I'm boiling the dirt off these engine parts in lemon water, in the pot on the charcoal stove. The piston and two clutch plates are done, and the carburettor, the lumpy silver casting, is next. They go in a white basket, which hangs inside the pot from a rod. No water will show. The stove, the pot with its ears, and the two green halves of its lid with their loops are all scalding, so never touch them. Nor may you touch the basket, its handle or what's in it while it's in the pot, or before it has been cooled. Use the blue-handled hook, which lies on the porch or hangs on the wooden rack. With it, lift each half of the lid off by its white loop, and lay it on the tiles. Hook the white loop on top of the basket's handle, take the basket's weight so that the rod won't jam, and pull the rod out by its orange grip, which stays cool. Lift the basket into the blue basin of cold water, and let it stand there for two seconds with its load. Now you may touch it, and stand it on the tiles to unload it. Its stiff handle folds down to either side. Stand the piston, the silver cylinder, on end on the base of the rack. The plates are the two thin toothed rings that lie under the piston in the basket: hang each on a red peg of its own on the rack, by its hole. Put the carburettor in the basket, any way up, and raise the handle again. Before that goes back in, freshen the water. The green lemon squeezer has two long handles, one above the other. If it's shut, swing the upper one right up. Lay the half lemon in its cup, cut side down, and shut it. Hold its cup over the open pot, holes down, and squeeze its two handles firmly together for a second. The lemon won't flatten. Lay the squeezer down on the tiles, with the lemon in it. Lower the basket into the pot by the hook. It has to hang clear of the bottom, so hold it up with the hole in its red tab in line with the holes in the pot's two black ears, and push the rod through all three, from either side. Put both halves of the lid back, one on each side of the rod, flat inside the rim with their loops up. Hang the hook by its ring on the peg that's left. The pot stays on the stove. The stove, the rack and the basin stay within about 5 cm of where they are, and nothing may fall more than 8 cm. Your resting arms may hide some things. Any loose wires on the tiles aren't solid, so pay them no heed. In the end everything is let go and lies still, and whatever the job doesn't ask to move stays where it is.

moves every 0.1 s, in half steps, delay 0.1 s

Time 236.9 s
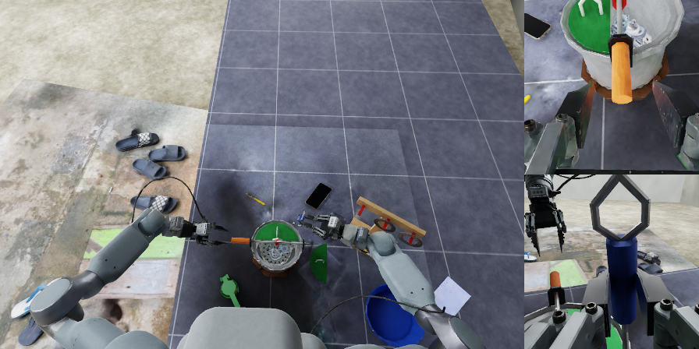C561 R533772355411508544543486589020e621726244 L463795343581558501496508400048e368715268

R554532477507554511490
R555546479500556508490
R554572475489556505490e480524416
R552590469482552504490e469538415
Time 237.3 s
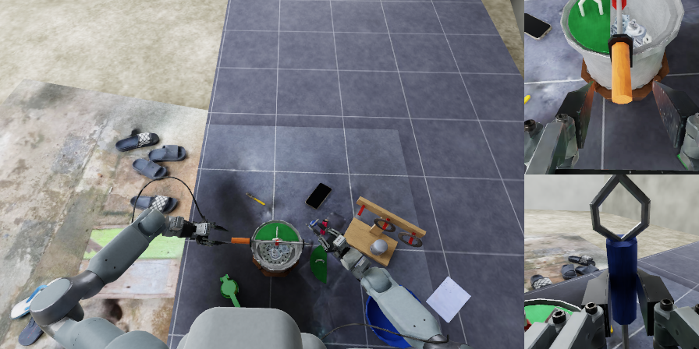C561 R545780353436502577576485564020e623724228 L463795343581558501496508400048e368715268

R550606461476552504490
R548616453472550503490
R539620441472546505490
R538622435474544504490e440548428
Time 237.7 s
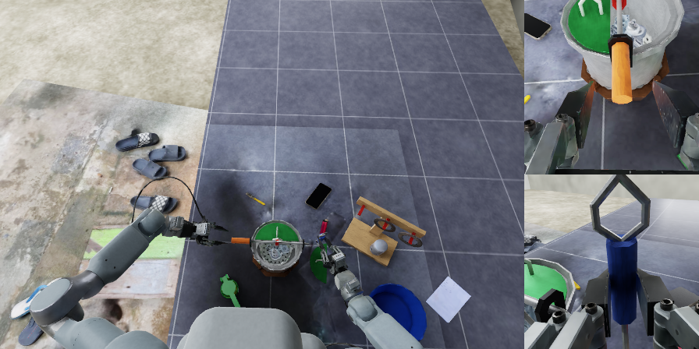C561 R557801346468515593594495533020e617731214 L463795343581558501496508400048e368715268

R534614436476538502490e437548433
R537600442478536501490
R528566464485524499490
R514544474492514500490
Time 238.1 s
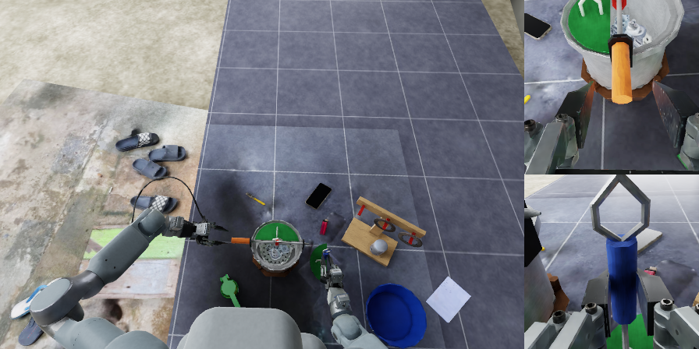C561 R563822334492530595600500508020e607739203 L463795343581558501496508400048e368715268

R509520487496506501490
R502510493
hold
hold
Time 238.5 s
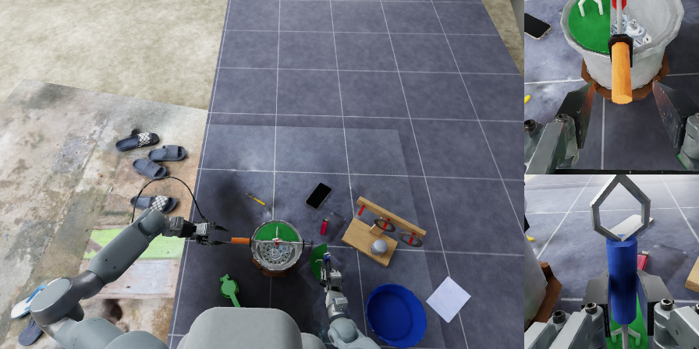C561 R565826332496532595600500504020e604740202 L463795343581558501496508400048e368715268

hold
R502510500
R502516500
R502528508
R497536513
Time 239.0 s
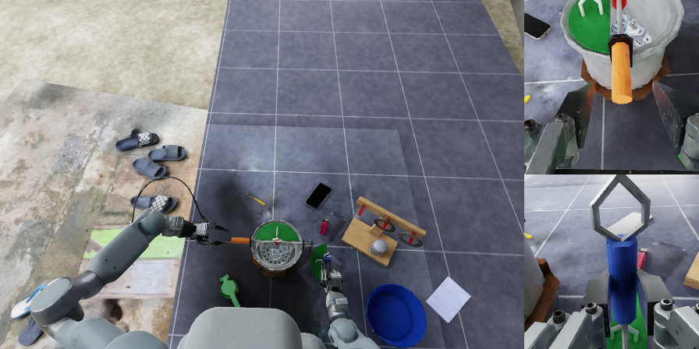C561 R565828332496532595600500504020e603741202 L463795343581558501496508400048e368715268

R500530525
R500522533
R499504539e481522515
R497496540e484518512
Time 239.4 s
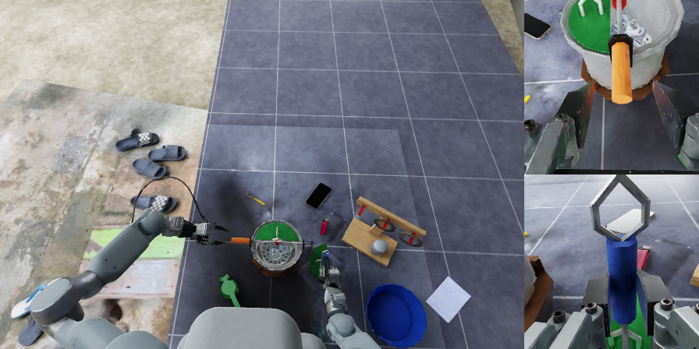C561 R565833337496532595600500504020e600746205 L463795343581558501496508400048e368715268

R501480531
R503468522
R500458510
R501454504
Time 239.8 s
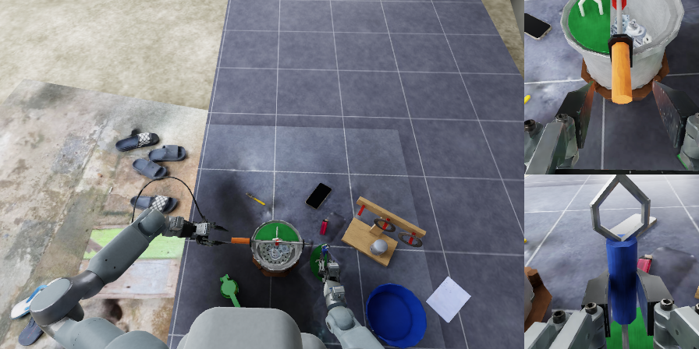C561 R565829342496532594600500504020e600746206 L463795343581558501496508400048e368715268

R498446500
R497438503
R497428503
R499426502
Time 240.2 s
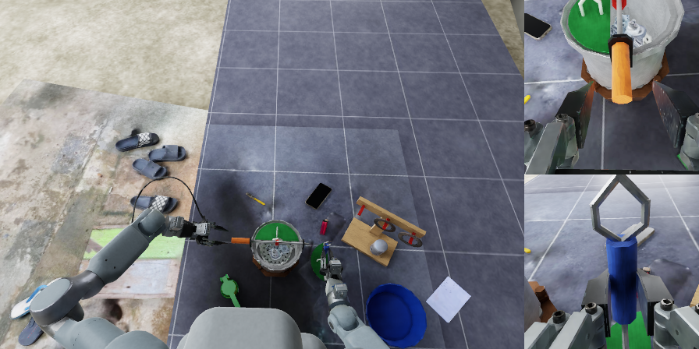C561 R565819342496533594600500504020e604742204 L463795343581558501496508400048e368715268

R497442503e511480485
R497458503e503490487
R498480500
R499490502
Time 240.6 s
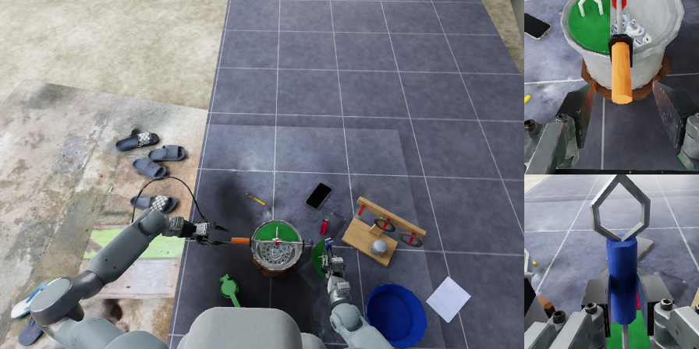C561 R564810342496533594600500504020e607738202 L463795343581558501496508400048e368715268

hold
hold
hold
hold
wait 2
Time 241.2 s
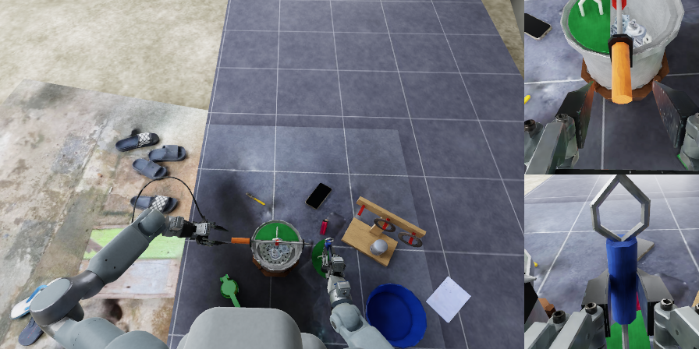C561 R564809342496532595600500504020e607737202 L463795343581558501496508400048e368715268

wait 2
R502492500
R502482501
R505460505
R506440507
R505412513
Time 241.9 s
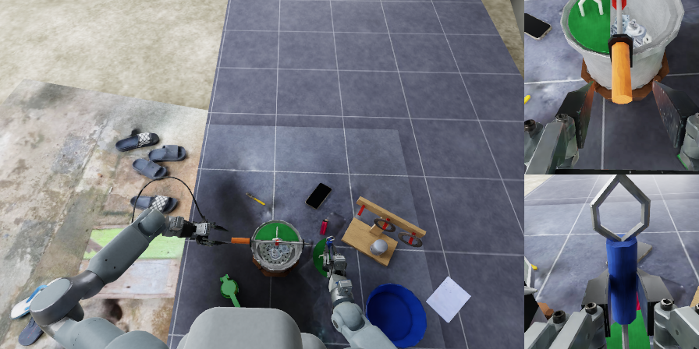C561 R566804343496533594600500504020e610734202 L463795343581558501496508400048e368715268

R503396514
R497384515504496499490
R493382514502494500490e528454495
R481384515502492500490e524460498
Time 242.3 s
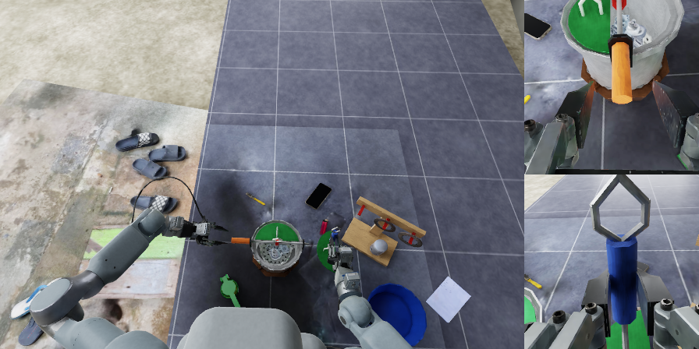C561 R567785346496533594600500505020e617725202 L463795343581558501496508400048e368715268

R471382517504490501490
R454392515504484501490
R442400514502480501490
R422416510502476501490
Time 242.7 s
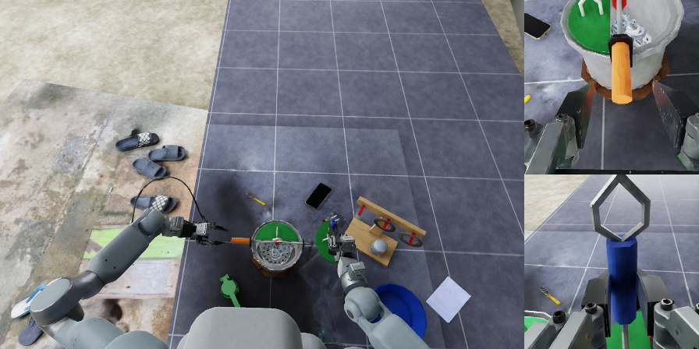C561 R561764349488532594599500513020e622718205 L463795343581558501496508400048e368715268

R412422511504474501490e507504531
R401442507505470503490e504516532
R394454503505468503490
R396470496503464503490
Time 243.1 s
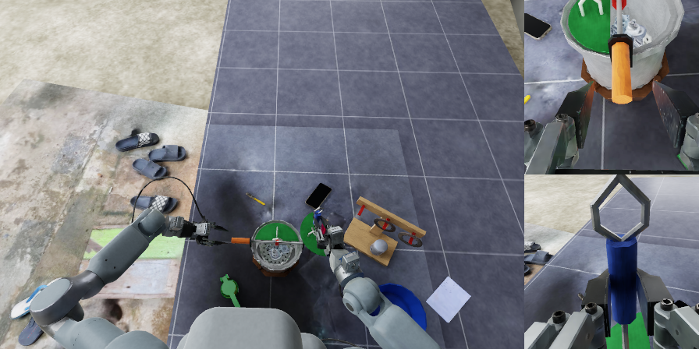C561 R542751350469530590595501532020e624717211 L463795343581558501496508400048e368715268

R399474489503460503490
R413486482502458501490
R423494477504458501490
R440500473505458503490e504500524
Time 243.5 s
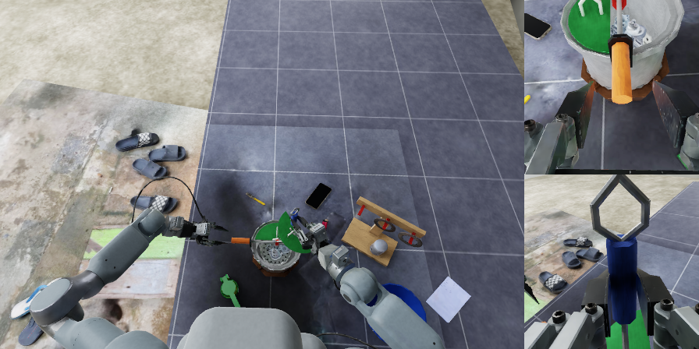C561 R522746346443527578581502558020e625718219 L463795343581558501496508400048e368715268

R449504467503458503490
R463510464502460501490
R468512460502458501490
R475518457502458501490
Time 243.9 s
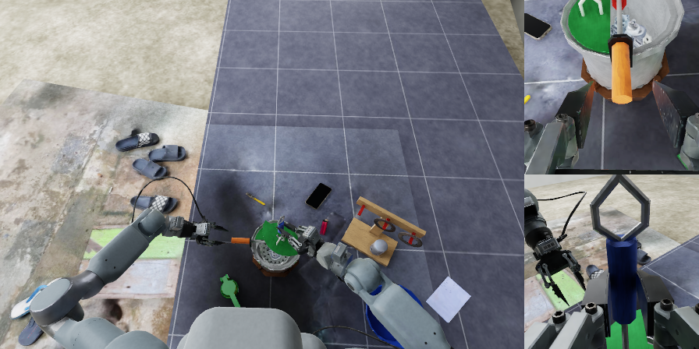C561 R510746337421524557559502581020e626718223 L463795343581558501496508400048e368715268

R482520459502458501490
R485524456503458503490
R488524460503460503490
R496540468502462501490
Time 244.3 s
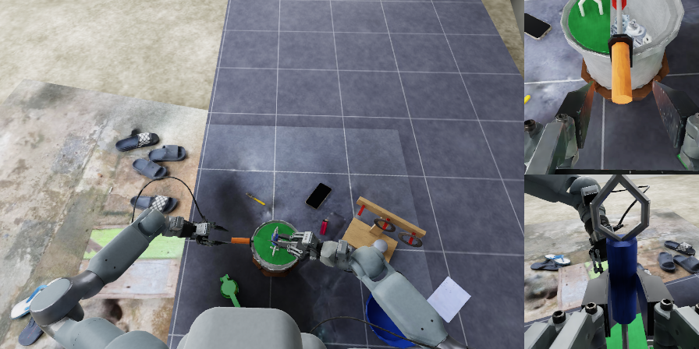C561 R505749326407521530531501595020e625721229 L463795343581558501496508400048e368715268

R501548477503466503490
R511562495500474502490
R515568505500482502490
R519570520500490500490
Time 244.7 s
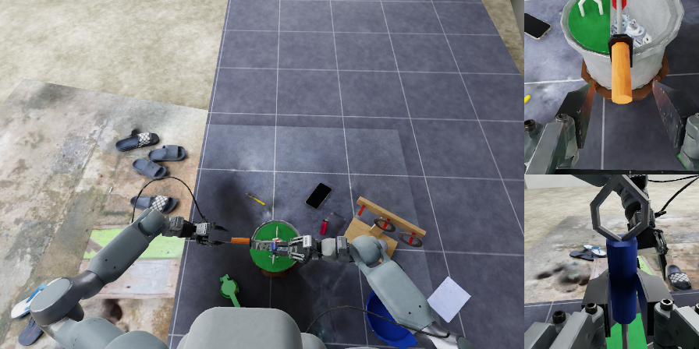C561 R505759321402519508508499600020e620729236 L463795343581558501496508400048e368715268

R517570527
R513554528e473534517
R507542521e476528512
R504524516
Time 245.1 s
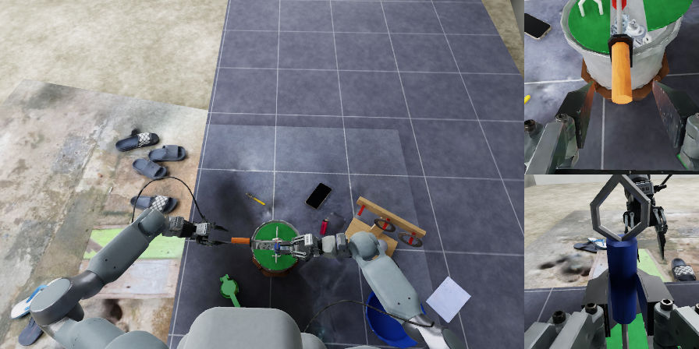C561 R508771325402520504504499600020e616735241 L463795343581558501496508400048e368715268

R503516512
R501508504
R500504500
hold
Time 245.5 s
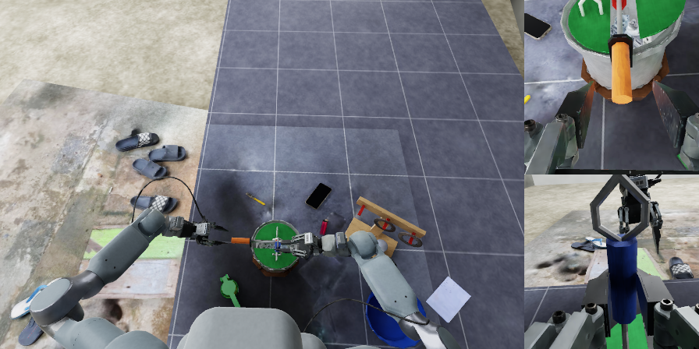C561 R508773327402520505505499600020e614737242 L463795343581558501496508400048e368715268

hold
R500504500
R499508504
R500514510
R501520514
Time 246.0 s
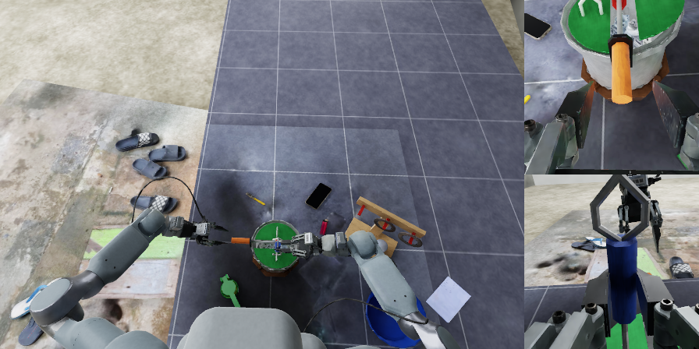C561 R508774327402520505505499600020e613738242 L463795343581558501496508400048e368715268

R503524512500502502490
R502526508
R501530504
R500532500
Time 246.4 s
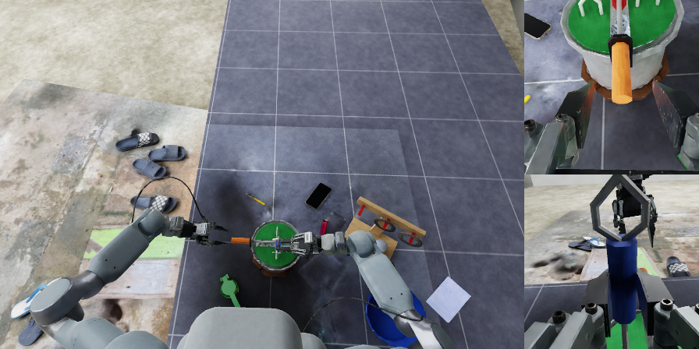C561 R509779330402519506506499600020e611740244 L463795343581558501496508400048e368715268

R500528500
R500528500e500500508
R500522500e502496508
R502516500
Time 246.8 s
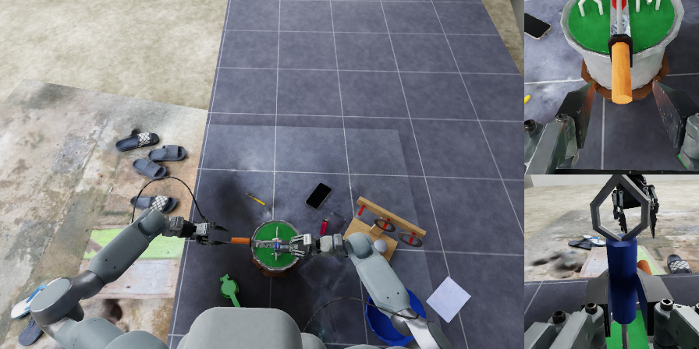C561 R508784329402518506505499600020e610741244 L463795343581558501496508400048e368715268

R508508500
R510504500
R524502498
R534502498
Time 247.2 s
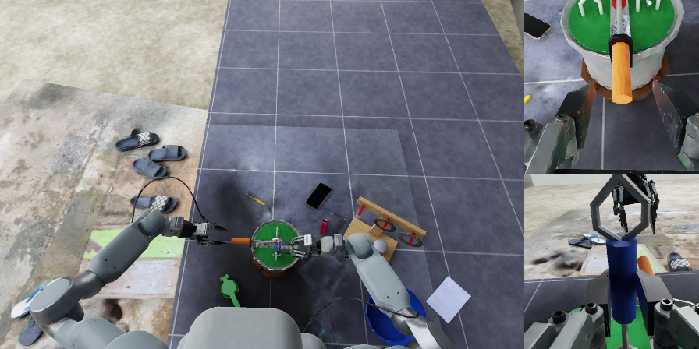C561 R510785329402518505505499600020e611741245 L463795343581558501496508400048e368715268

R541504500
R539506499
R531506499e515482503
R521504501e515482505
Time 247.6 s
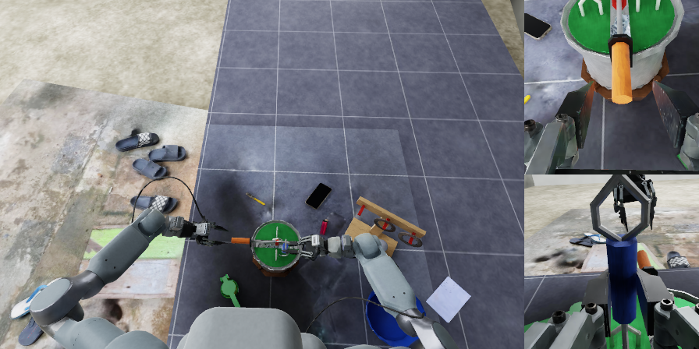C561 R516785329402518505505499600020e612739244 L463795343581558501496508400048e368715268

R510504500
hold
hold
hold
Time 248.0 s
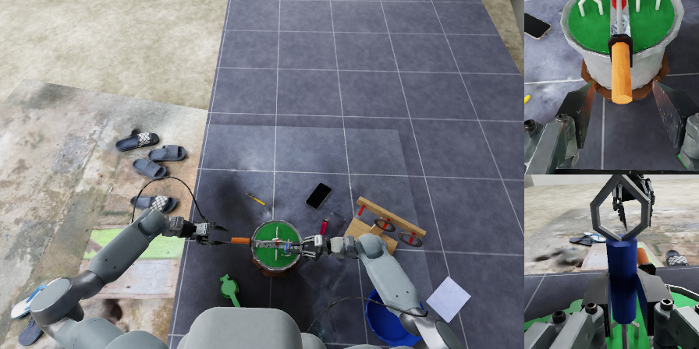C561 R518785329402518506505499600020e614737245 L463795343581558501496508400048e368715268

R502494500
R502486500
R504466499500502500490
R506450501500506500490
R518448496499518502490
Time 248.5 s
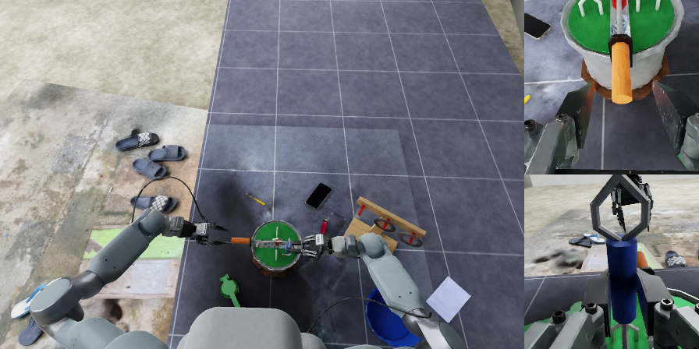C561 R519781329402519507507499600020e616734242 L463795343581558501496508400048e368715268

R524454490498528507490
R537480481498540509490
R542496480498548511490
R545510473496552511490
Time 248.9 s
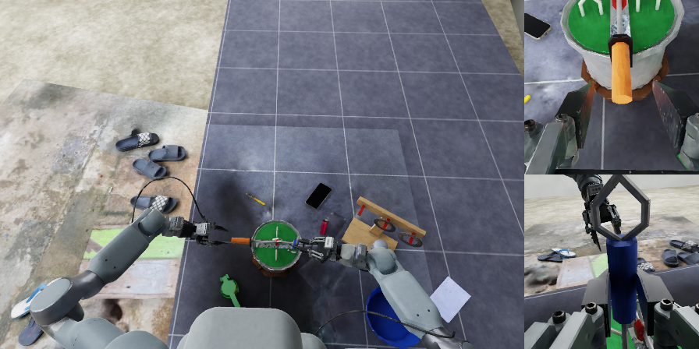C561 R526773330406514531532500595020e623724230 L463795343581558501496508400048e368715268

R545512475496554511490
R549512480495556512490
R552512485494556510490
R554508493495556505490e484492424
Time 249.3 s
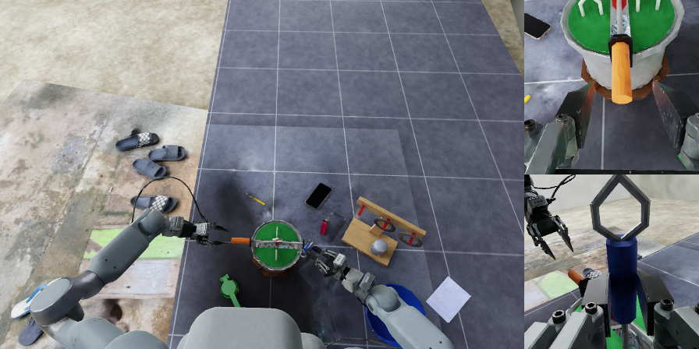C561 R538776329426508567567506574020e627713215 L463795343581558501496508400048e368715268

R557506499497556503490e468514411
R567506513497558503490
R571514522494558501490
R575526538494556499490e430572432
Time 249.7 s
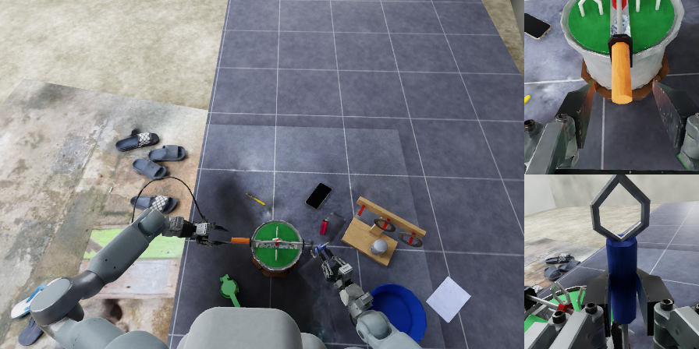C561 R552778331459510591591508540020e620716201 L463795343581558501496508400048e368715268

R577538547495556497490e413596445
R586552560495558497490
R586564566495556495490
R580578567495554495490
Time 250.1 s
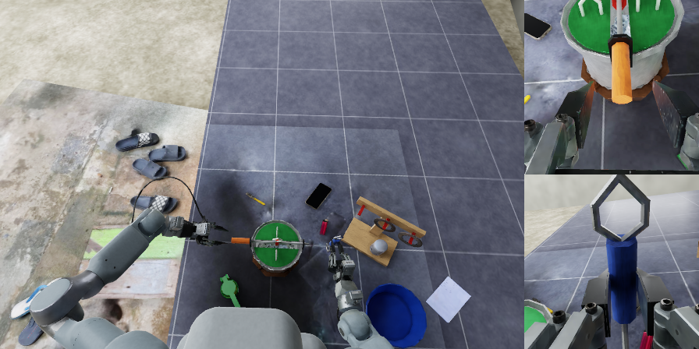C561 R569787342499514599600506500020e605734193 L463795343581558501496508400048e368715268

R578584570495550497490
R578590570493548498490
R581592571493548496490
R569584564495542495490
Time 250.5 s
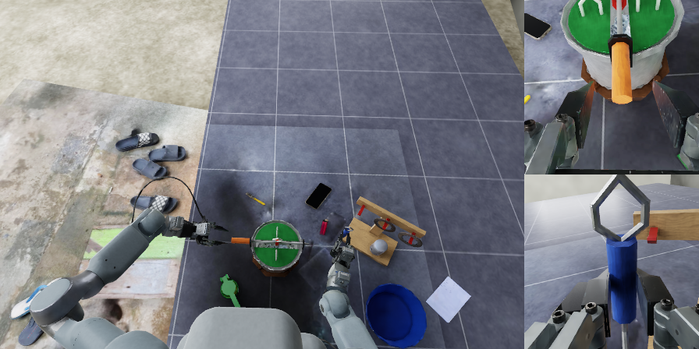C561 R586803355535517592593503464020e586754204 L463795343581558501496508400048e368715268

R559576556495536495490e423554592
R542554537495524497490
R528534524496516499490
R518516508498508499490
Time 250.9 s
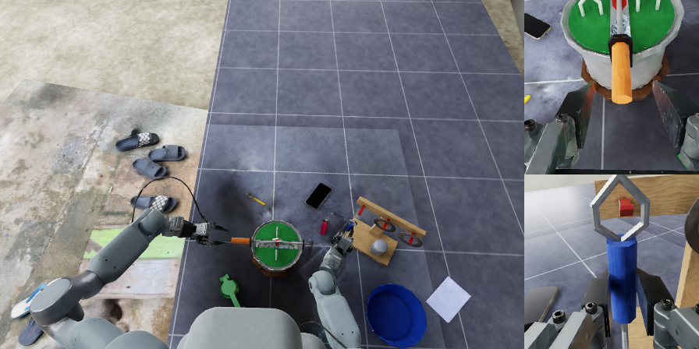C561 R596816365554519582584500445020e573764219 L463795343581558501496508400048e368715268

R507506502
R504502499
hold
hold
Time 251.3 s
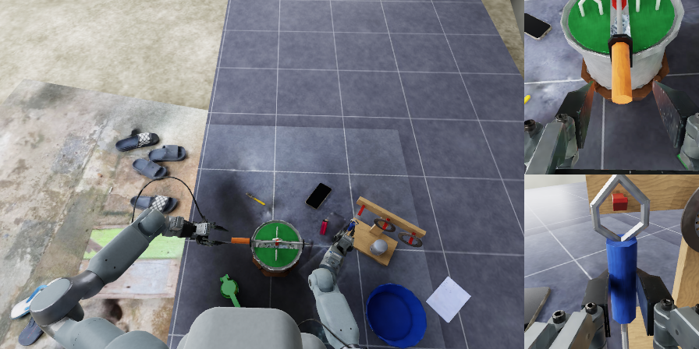C561 R597817366556519581582499443020e572765222 L463795343581558501496508400048e368715268

R505500503
R508500508
R515500519
R521500526
R526500531e521496534
